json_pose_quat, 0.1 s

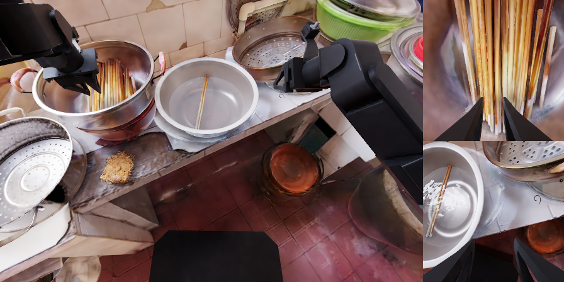R 597 -165 167, 48 30 -82, 23 -95 -21, 49. L 568 331 171, 13 4 -99, 29 -96 0, 24. Base. Camera 217 26 520, 50 0 -86, 1 -100 0
{"right": {"position": [0.597, -0.165, 0.167], "rotation": [0.135, -0.951, -0.084, -0.265], "gripper": 0.049}, "left": {"position": [0.568, 0.331, 0.171], "rotation": [0.011, -0.987, -0.145, -0.067], "gripper": 0.024}, "base": [0.000, 0.000, 0.000]}

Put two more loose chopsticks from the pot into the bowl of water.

{"right": {"gripper": 0.050}, "left": {"position": [0.570, 0.331, 0.165], "rotation": [0.011, -0.987, -0.144, -0.066], "gripper": 0.025}}
